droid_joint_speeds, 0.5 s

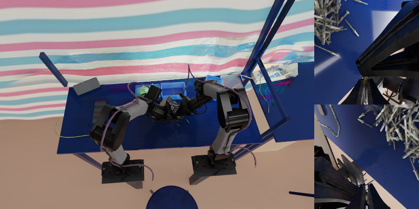R joints 6 102 58 -56 -53 1, 243 -67 93, -20 78 -59, -9 -61 -79, 2. L joints -32 94 50 -21 47 -33, 219 -50 95, -15 -77 -62, -9 -61 79, 4. Camera -172 44 973, 48 -1 -88, -6 -100 -2

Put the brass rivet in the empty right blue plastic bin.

[-0.04, 0.02, 0.03, -0.10, -0.01, -0.06, 1.00, 0.03, -0.02, 0.02, -0.07, 0.02, 0.04, 0.79]
